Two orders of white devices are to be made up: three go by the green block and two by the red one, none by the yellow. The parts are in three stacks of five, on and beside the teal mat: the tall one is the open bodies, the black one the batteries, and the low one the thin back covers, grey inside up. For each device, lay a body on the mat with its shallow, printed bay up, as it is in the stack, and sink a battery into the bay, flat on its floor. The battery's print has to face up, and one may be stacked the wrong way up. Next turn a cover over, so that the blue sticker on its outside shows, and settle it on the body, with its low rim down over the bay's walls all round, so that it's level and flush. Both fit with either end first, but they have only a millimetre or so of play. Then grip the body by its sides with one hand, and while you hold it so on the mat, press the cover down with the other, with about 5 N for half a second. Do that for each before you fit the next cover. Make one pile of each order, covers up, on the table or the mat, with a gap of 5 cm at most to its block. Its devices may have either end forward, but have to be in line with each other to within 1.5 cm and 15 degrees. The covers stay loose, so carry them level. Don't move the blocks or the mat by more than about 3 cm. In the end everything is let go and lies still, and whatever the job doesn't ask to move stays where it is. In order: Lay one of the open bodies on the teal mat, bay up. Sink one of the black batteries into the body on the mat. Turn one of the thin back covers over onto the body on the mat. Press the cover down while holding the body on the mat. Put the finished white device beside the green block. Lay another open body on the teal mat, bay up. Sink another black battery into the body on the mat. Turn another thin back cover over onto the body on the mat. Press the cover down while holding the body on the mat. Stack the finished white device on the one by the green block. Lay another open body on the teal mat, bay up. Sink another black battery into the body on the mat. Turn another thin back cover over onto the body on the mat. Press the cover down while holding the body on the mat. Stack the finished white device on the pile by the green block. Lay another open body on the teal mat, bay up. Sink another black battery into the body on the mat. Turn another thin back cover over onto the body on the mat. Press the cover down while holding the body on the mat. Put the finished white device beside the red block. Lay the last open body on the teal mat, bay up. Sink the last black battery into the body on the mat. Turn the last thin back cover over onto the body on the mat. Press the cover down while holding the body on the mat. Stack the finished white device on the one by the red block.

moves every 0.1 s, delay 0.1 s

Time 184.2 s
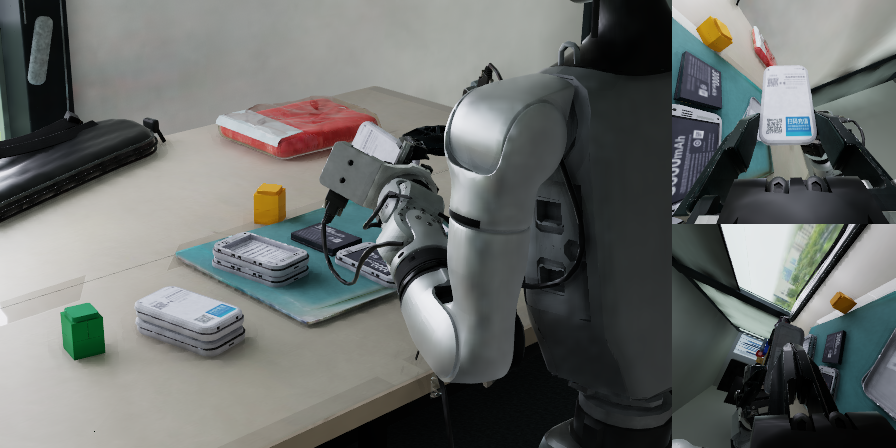C521 R516606585400496495494589545000e589613557 L513609574489508599542410512059e525619486

R502513500516489488500 L497514494484497516490
R501513501516489488500 L497514494484497516490
R501513501516489488500 L497515494483497516490
R502512501516490489500 L497514494483497516490
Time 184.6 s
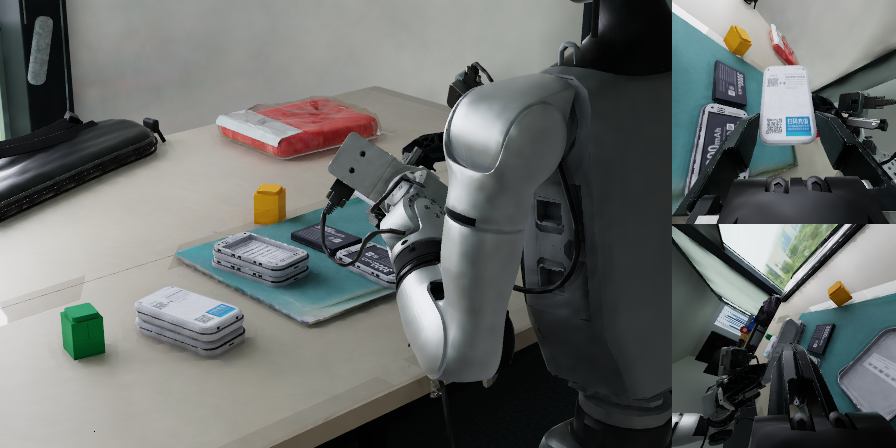C521 R516610584403512480497579562000e590607564 L513614572483525595557423530059e522618486

R502512502517490489500 L497515493483497516490
R502510503517490489500 L496515492483496516490
R501510505518490489500 L496515492483496516490
R502510504518490489500 L495515493483496516490
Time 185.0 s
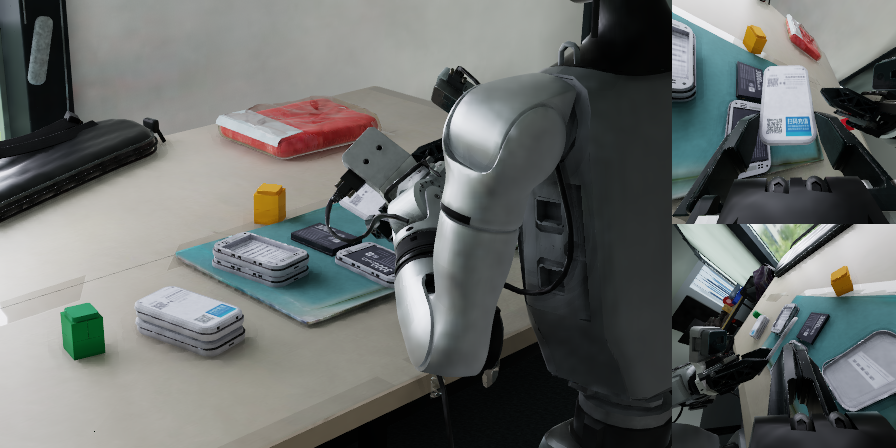C521 R516614582408527470496567574000e590602569 L513618570476538589567440544059e521618488

R502510505518491490500 L495515493483497516490
R502509505518491490500 L496515493483497516490
R501508506518490490500 L496517492482496516490
R501507506518490490500 L495516492483496516490
